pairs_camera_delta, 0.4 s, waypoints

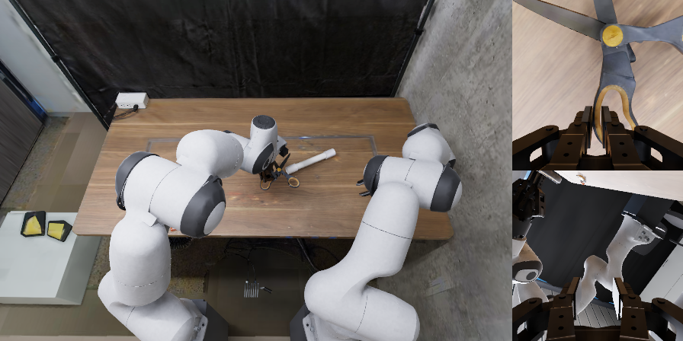R 387 64 1077, -93 31 -17, 32 95 2, 30. L 32 28 1177, 2 54 84, 70 60 -40, 9. Camera 1106, -2 -53 -85

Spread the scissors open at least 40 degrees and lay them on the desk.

R: position x=+0 y=+0 z=+1 rotation rx=-32.6 ry=+11.0 rz=-6.0 grip=-1 | L: position x=-39 y=+5 z=+52 rotation rx=+0.0 ry=+0.0 rz=-0.1 grip=-9
